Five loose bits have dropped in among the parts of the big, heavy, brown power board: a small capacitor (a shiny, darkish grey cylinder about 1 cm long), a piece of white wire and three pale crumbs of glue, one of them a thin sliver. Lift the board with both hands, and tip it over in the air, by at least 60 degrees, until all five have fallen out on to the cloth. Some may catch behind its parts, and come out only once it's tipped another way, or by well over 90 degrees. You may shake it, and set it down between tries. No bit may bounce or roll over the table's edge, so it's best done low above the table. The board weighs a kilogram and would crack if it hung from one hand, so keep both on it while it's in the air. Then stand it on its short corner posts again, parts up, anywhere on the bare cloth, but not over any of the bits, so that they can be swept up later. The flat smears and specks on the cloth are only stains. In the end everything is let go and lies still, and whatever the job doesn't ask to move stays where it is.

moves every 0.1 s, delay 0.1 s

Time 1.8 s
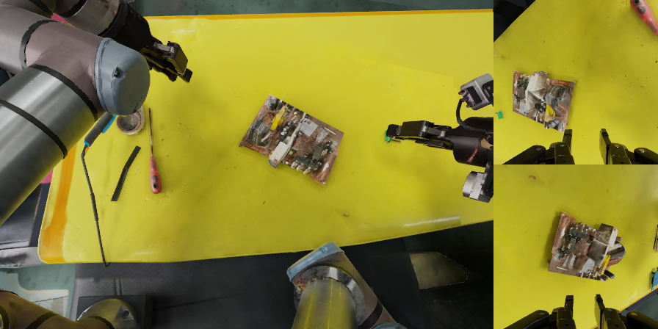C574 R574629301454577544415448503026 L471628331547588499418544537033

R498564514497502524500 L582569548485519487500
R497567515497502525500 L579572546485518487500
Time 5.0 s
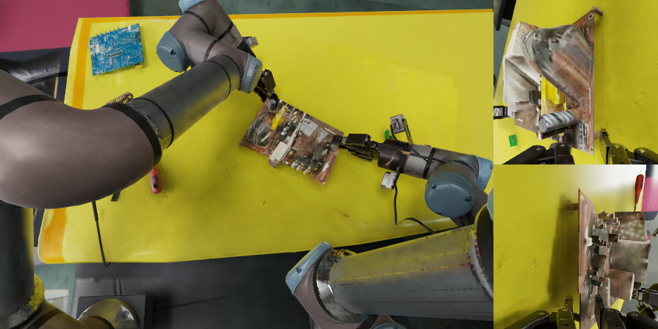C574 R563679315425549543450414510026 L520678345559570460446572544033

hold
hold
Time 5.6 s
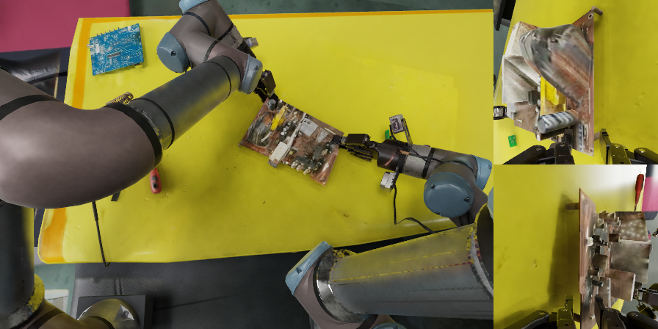C574 R562679315425549543450414510026 L520679345559570460446572544033

hold
R500500500500500500487 L500500500500500500476
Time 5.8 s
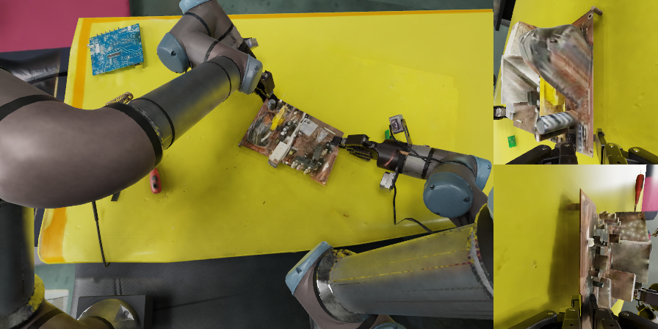C574 R562679315425549543450414510013 L520679345559569459446572544021

R500500500500500500487 L499498500500500500483
R500500500500500500487 L499498500500500500483
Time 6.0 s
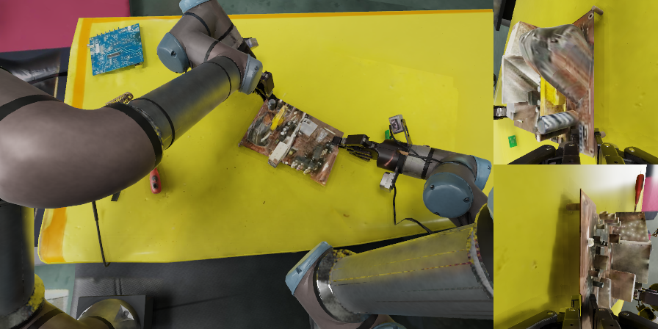C574 R562679315425549543450414510013 L520679345560569459446572544018

L499498500500500500483
L499498500
L499498500
L500499500
L500499500
R500494501 L500493500
R500488501 L500487499
R503478506502498499490 L501477502502498499490
R506469511503496498490 L503468505504497498490
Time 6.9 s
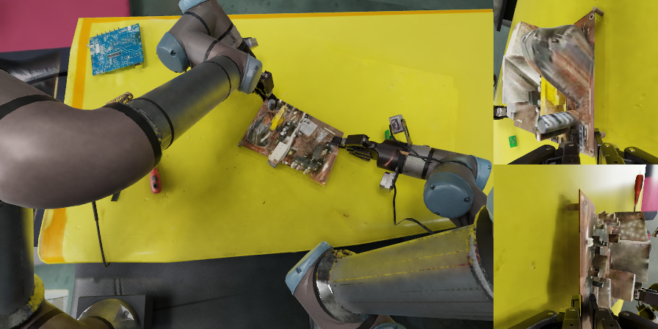C574 R562678315425549543450414510013 L520678345559569459446572544018

R511464521511492494490 L504461508511493495490
R515461529518489491490 L505457511518489491490
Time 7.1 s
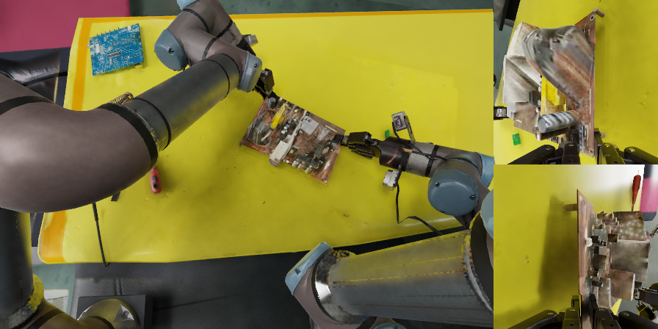C574 R563674316424549543449415508013 L520674345561570462446572544018

R517460531524487488490 L505455510525487489490
R517460532529486487490 L505453508530486487490
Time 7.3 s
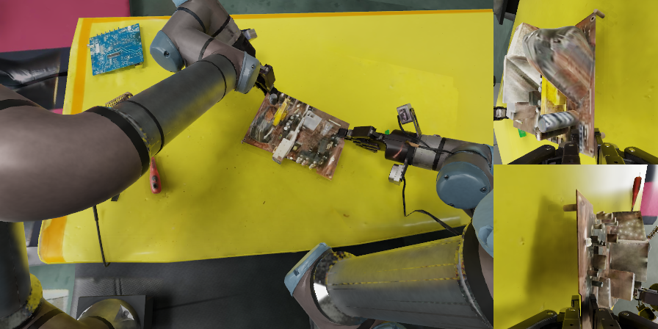C574 R564671319424549543446416501013 L521670346564570468446570546018

R515461526532487486490 L504453503533487486490
R513462521534487486490 L503453498535487486490
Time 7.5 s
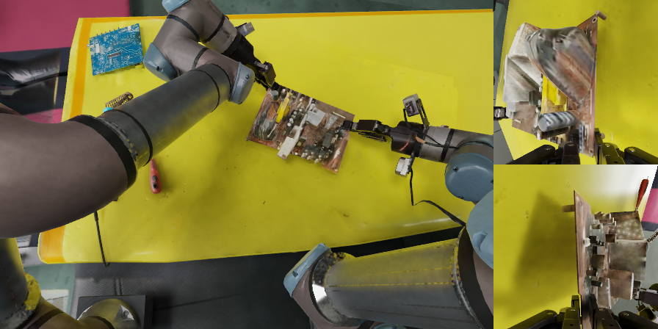C574 R567666323424548544442419489013 L521665348569570480447567551018

R509464511536490487490 L501455490536490486490
R506465502537491487490 L499456484537491486490
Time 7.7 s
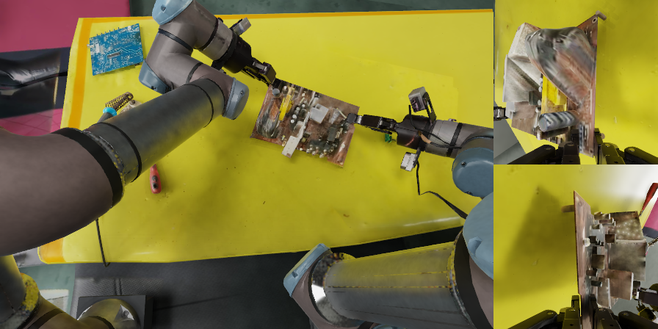C574 R568661325424546546438425474013 L521660348573568493447562558018

R502468491538494488490 L497459476537494487490
R498470482538497488490 L494461471538496487490
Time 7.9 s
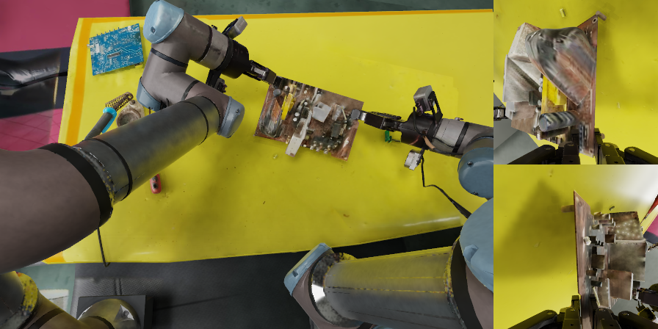C574 R569657326425543550436434461013 L521655346577564506448556565018

R495473475538498488490 L492465465538498487490
R492476470538500488490 L490467462538499488490
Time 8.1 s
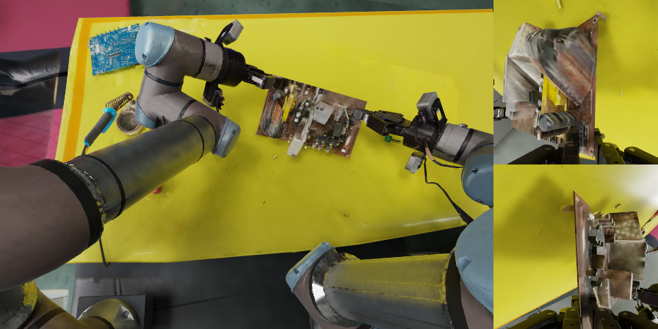C574 R569654324426538555434444450013 L521651343580558517450548572018

R491479467539500488490 L489471459539500488490
R490481465539501489490 L488473456539500488490
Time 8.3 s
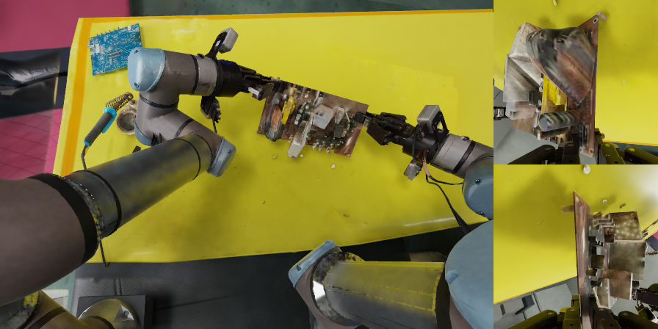C574 R568651320427533560432456442013 L520648339582550526452539579018

R490484463538501489490 L488476455539500488490
R489485462538501489490 L487479454538500488490
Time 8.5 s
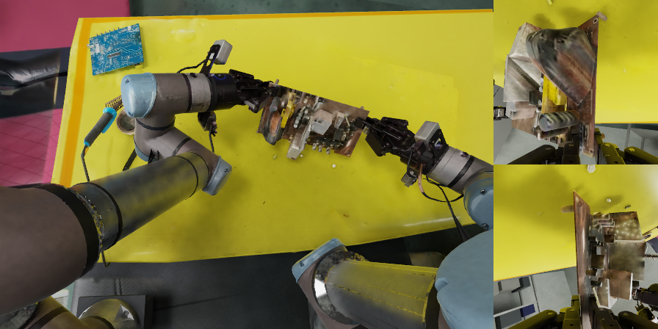C574 R567648316428526565430469435013 L518645334585541534453528584018

R490488465534501490490 L488484457535500489490
R490490468531501491490 L489487460531500490490
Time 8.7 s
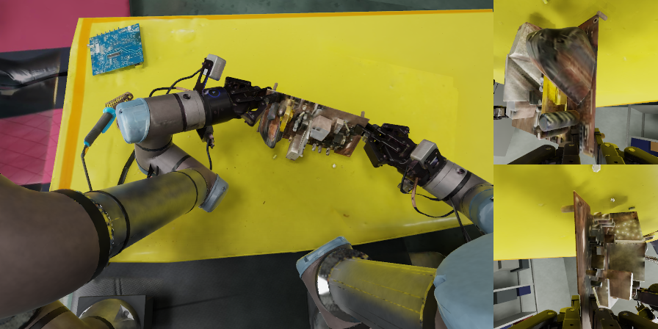C574 R565647312430519568429483432013 L517642329586531539454516587018

R492492474525501492490 L491490467525500492490
R494494479521501494490 L493493473520500494490
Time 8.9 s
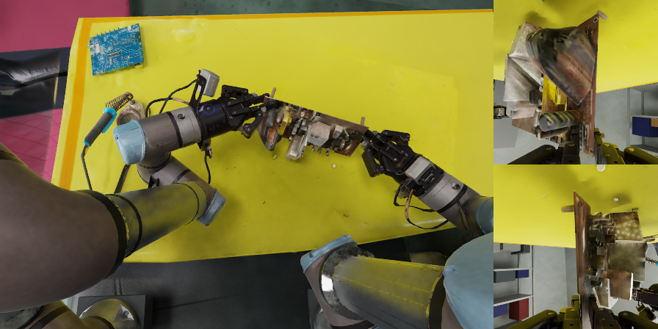C574 R564645307430511571428498430013 L515641323588520544455504589018

R496497485514501496490 L495495481514500496490
R498498491509500498490 L498497488509500497490
